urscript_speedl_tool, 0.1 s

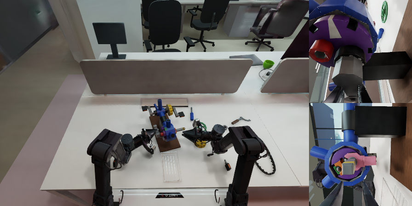R 175 769 454, -99 -1 12, -1 100 1, 25. L 12 763 474, 83 1 55, -4 100 4, 17. Camera 890, 0 74 67, 100 0 0

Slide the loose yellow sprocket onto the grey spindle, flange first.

speedl(in_tool([-0.001, -0.002, -0.022, 0.00, 0.05, 0.02]), a=5) # right
rq_move(181) # right
speedl(in_tool([0.000, 0.000, 0.000, 0.00, 0.00, 0.00]), a=5) # left
rq_move(255) # left
